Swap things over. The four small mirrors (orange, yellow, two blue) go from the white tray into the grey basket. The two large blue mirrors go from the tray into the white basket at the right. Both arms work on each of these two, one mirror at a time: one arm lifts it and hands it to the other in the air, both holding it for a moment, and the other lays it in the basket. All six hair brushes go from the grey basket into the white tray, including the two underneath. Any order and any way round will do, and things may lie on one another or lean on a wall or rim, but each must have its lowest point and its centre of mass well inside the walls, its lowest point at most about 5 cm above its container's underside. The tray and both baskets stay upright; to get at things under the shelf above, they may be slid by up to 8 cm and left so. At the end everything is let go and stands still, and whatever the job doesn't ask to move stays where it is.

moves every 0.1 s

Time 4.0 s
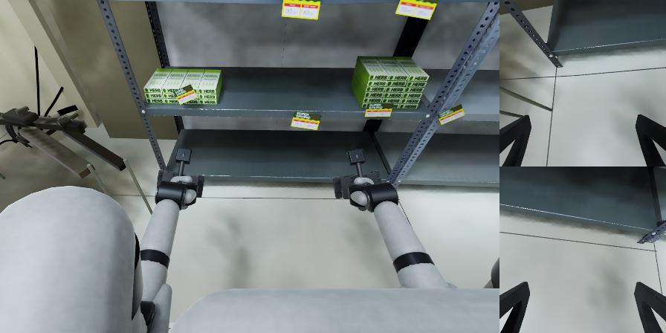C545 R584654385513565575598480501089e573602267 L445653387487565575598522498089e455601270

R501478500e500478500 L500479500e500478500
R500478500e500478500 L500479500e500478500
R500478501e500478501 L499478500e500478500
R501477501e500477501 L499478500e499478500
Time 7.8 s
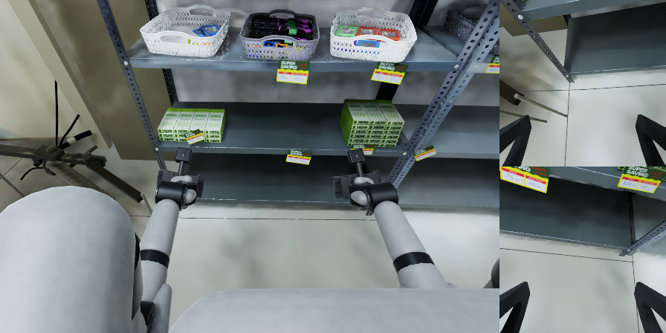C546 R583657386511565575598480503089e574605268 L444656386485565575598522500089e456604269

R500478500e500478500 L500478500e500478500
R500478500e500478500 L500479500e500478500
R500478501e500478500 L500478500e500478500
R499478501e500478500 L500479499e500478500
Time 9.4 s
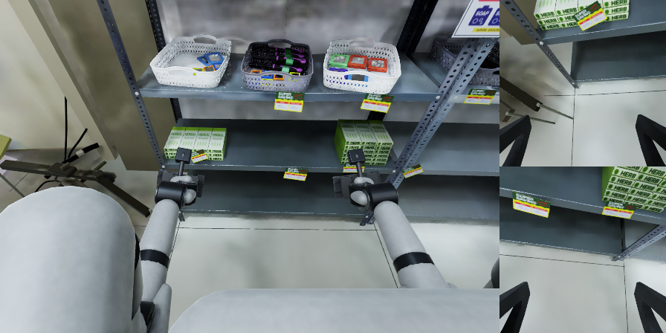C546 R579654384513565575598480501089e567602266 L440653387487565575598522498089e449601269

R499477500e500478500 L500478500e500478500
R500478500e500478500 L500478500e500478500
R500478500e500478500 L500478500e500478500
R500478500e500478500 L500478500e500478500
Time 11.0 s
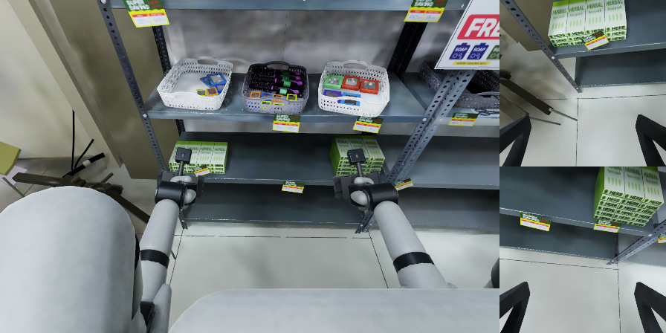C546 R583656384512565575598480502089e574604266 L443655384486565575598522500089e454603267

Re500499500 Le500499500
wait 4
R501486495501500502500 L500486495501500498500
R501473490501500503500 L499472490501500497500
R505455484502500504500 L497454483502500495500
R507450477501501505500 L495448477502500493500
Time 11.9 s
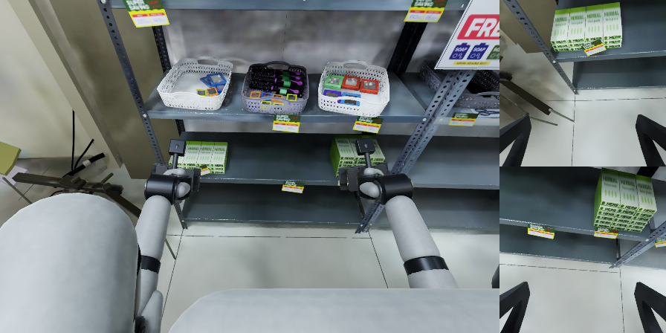C546 R583641381509563577599485501089e576605261 L443642380489564576599516501089e452604262

R507448474501501506500 L497445475502501493500
R504448475501500507500 L499447475501501493500
R504447475501500507500 L500446475502501492500e501503488
R504446476501500506500 L499445476502501492500e502502492
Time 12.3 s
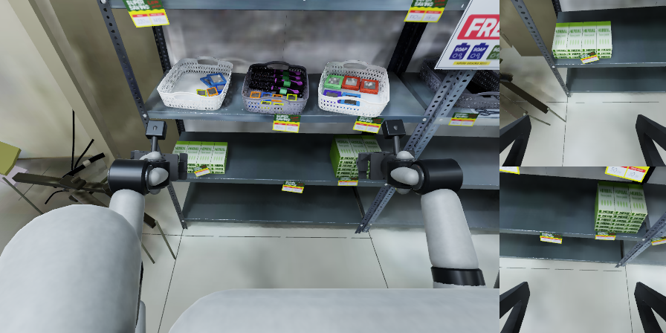C546 R586619371504562578600494500089e578606256 L441619370495563578600507501089e449606255

R503453480501500505500 L501454479502500493500
R501461484501499505500 L502460484502500494500
R499479492501499503500 L502479491501501496500
R499493498 L501492497
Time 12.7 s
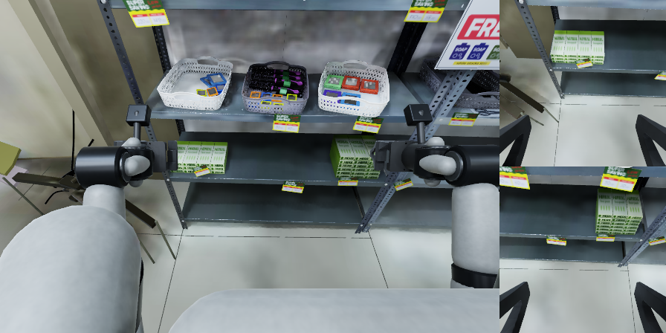C546 R587607365501562579600498500089e579606255 L441606365499561579600501501089e450606255

hold
L502500500
hold
hold
hold
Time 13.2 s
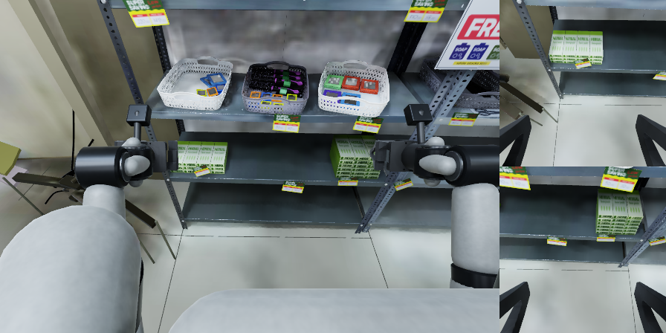C546 R587607365501561579600498500089e579606256 L441606365500561579600500500089e450606255

hold
B505499500
B510498500
B514497500
B518497500
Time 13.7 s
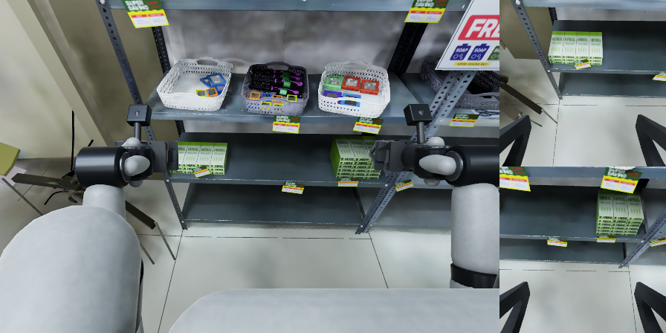C546 R587610361501561579600499500089e579609251 L442610360499561579600500500089e451609250

B519497500
B519497500
B519497500
B519496500
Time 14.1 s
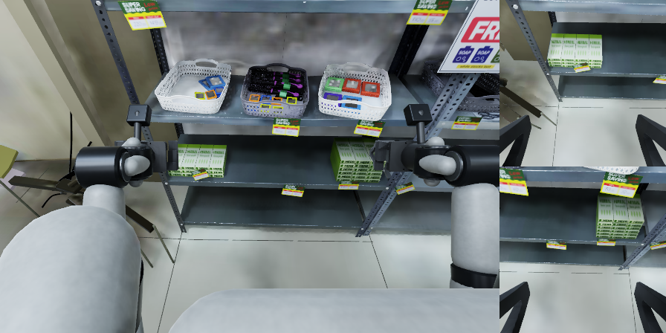C546 R585604366500561579600499501089e578604256 L439604363499561579600500502089e450603253

B519496500
B519496500
B519496500
B519497500
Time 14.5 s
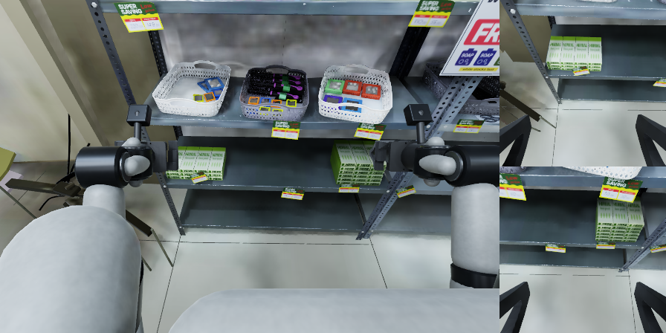C546 R584605365502562579600499499089e575605256 L439605366500561579600500499089e447605256

B519497500
B519497500
B519497500
B519496500
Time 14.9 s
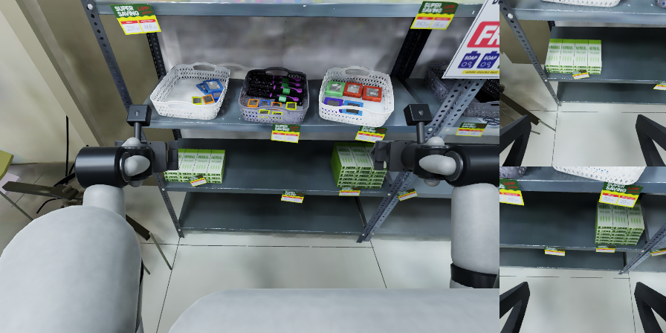C546 R588606366501562579600499500089e580605256 L442605366500561579600500500089e451605256

B519496500
B519496500
B519496500
B519497500
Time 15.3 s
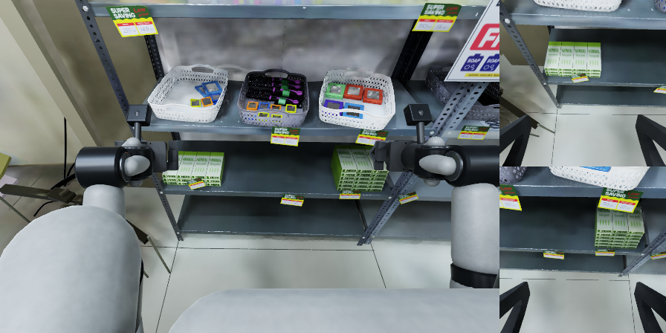C546 R591607364501562579600499500089e583606254 L446607364500561579600500500089e455606254

B519497500
B519497500
B519497500
B519496500
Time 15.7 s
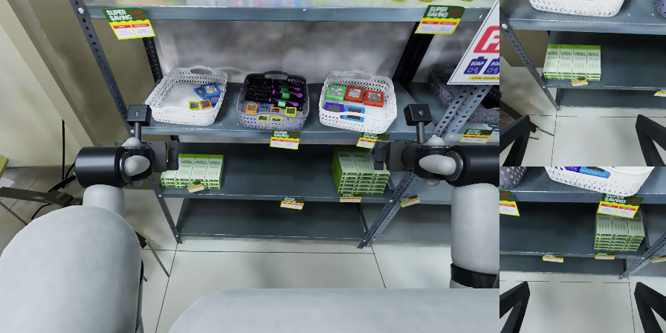C546 R587610372500562579600499501089e580609262 L442610370499561579600500501089e452609260

B519496500
B519496500
B519496500
B519497500
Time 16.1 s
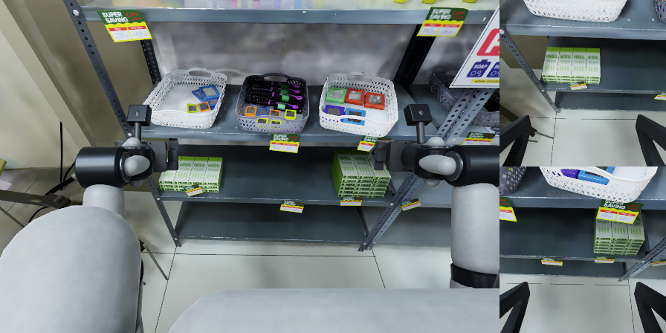C546 R588605366501562579600499500089e579605256 L442605365500561579600500500089e451605255

B519497500
B519497500
B519496500
B519496500
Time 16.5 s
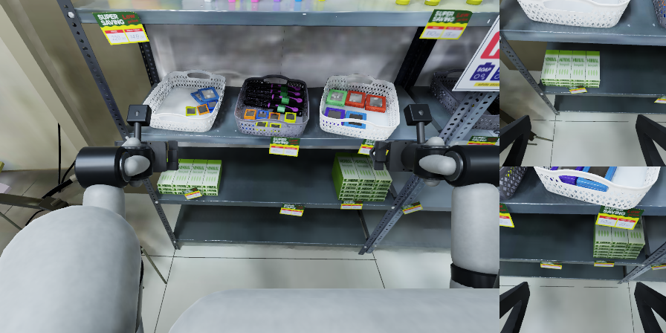C546 R589609370501562579600499499089e580608260 L443608371500561579600500500089e451608260

B519496500
B519497500
B519497500
B519497500
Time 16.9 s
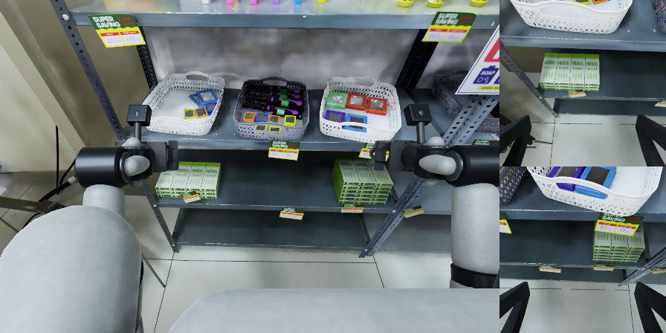C546 R590609365501562579600499500089e581608255 L444608364500561579600500500089e453608254

B519496500
B519496500
B519496500
B519497500
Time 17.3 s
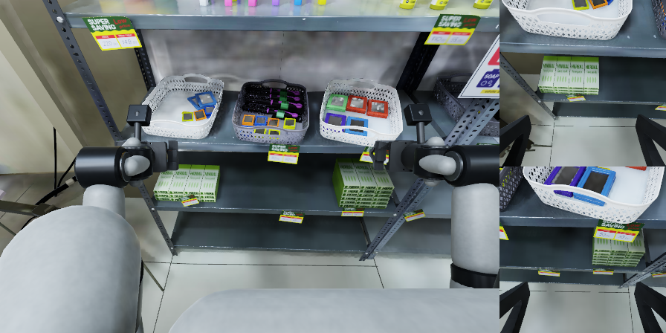C546 R583610365501562579600499499089e574609255 L438610366500561579600500499089e446609256

B519497500
B519497500
B519496500
B519496500
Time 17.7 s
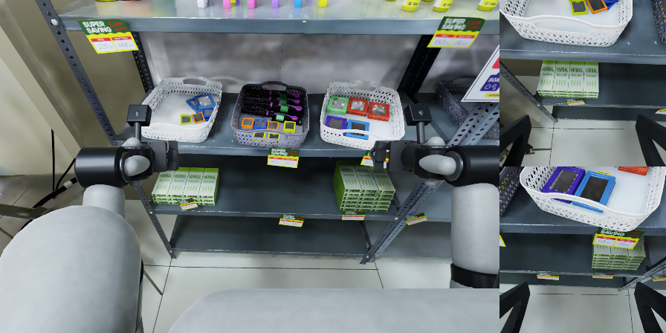C546 R586607365501562579600499500089e577606255 L440606365500561579600500500089e449606254

B519496500
B519497500
B519497500
B519497500
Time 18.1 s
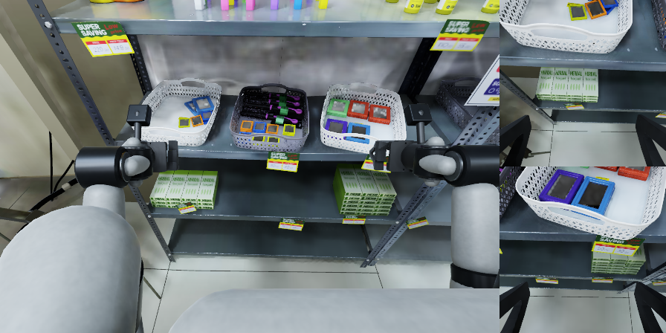C546 R588609361501562579600499499089e579608251 L442608361500561579600500499089e450608251

B519496500
B519496500
B519496500
B519497500
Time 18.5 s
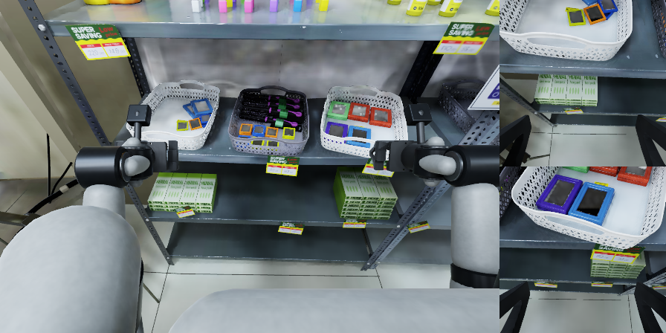C545 R588607368500562579600499501089e580606258 L442606366499561579600500501089e452606256

B519497500
B519497500
B519496500
B519496500
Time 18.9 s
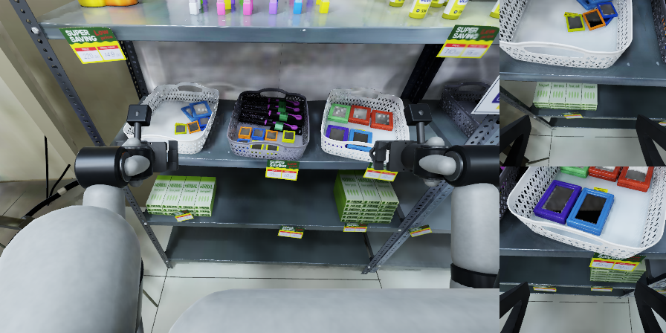C545 R587605370501562579600499500089e579605260 L442605369499561579600500500089e451604259

B519496500
B519496500
B519497500
B519497500
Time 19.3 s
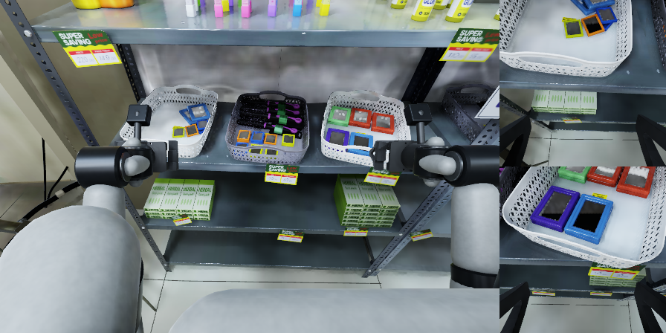C546 R583605370499562579600499502089e577604259 L437604365498561579600500503089e449604256

B519497500
B519497500
B519496500
B519496500
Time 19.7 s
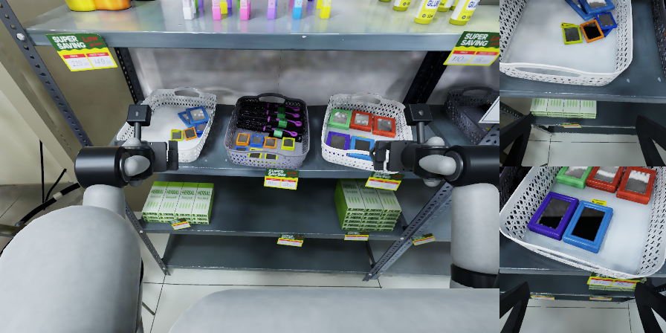C546 R585610370501562579600499500089e577609260 L440609369500561579600500500089e449609259

B519496500
B519496500
B519497500
B519497500
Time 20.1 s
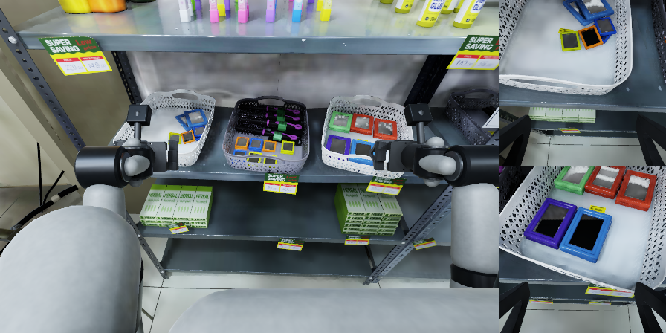C545 R586605369501562579600499499089e577604259 L440604369500561579600500500089e449604259

B519497500
B519496500
B519496500
B514497500
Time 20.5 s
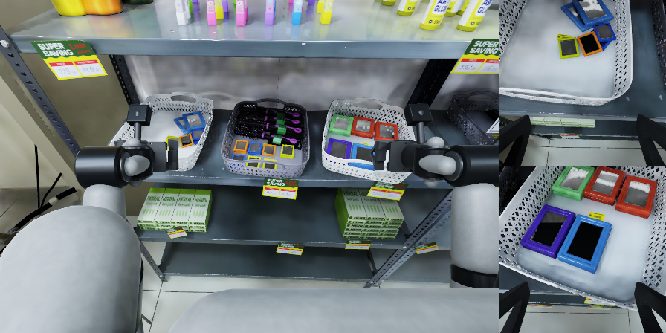C545 R584608368501562579600499500089e575608257 L439608367500561579600500500089e447607257

B509498500
hold
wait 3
B506500500
B511500500
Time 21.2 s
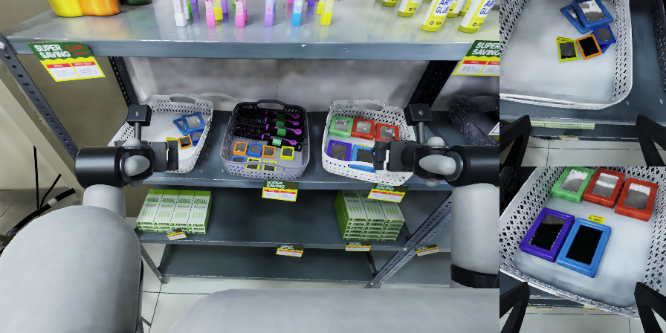C546 R587607367501562579600499500089e579606257 L441606366499561579600500500089e450606256

B516500500
B519500500
B519500500
B519500500
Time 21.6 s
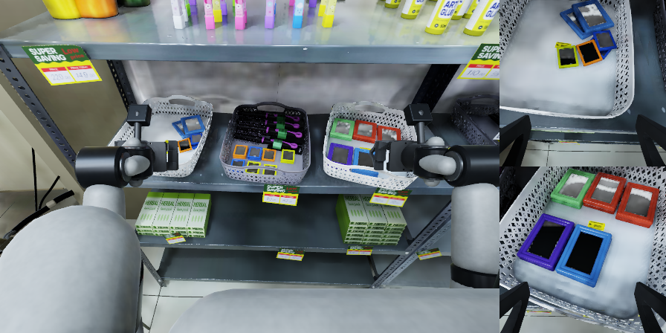C547 R587610364501562579600499499089e578610254 L441610365500561579600500500089e450610255

B519500500
B519500500
B519501500
B519501500
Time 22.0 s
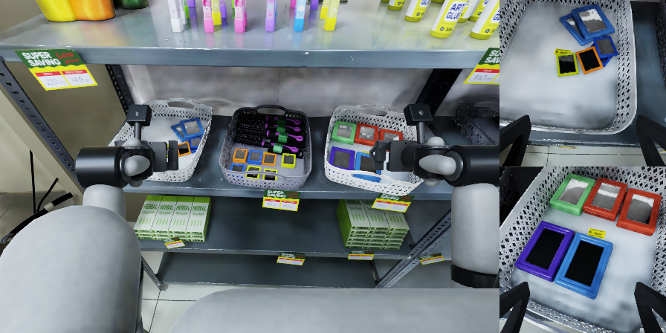C545 R586605369501562579600499500089e577604260 L440604369500561579600500500089e449604259

B519501500
B519501500
B519501500
B519501500
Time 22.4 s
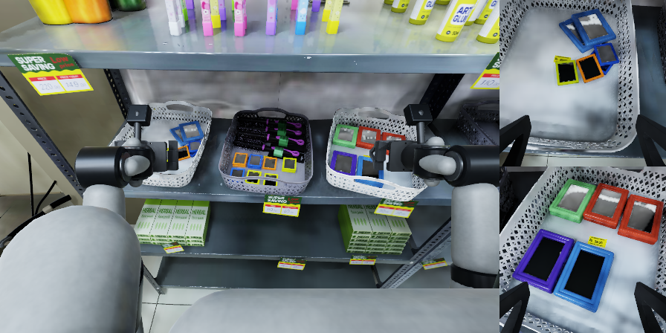C545 R587603366501562579600499499089e578603256 L441603366500561579600500500089e449602256

B519501500
B519501500
B519501500
B519501500
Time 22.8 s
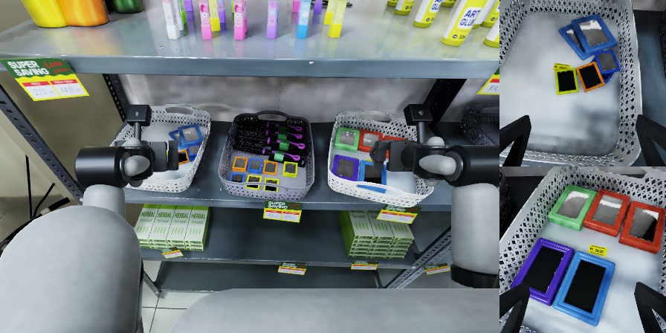C546 R586603368500562579600499500089e578602258 L440602367499561579600500501089e450602257

B519501500
B519501500
B519501500
B519501500
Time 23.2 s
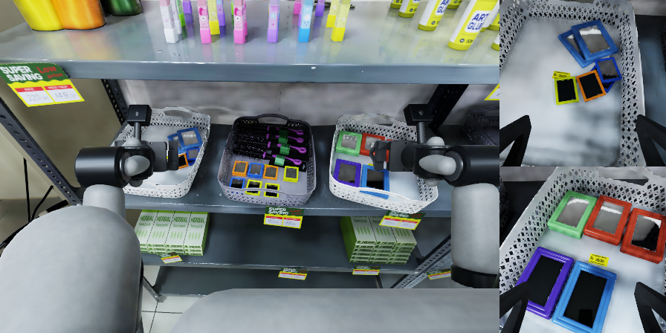C545 R585605368501562579600499500089e577605258 L440605367500561579600500500089e449605257

B519501500
B519501500
B519501500
B519501500
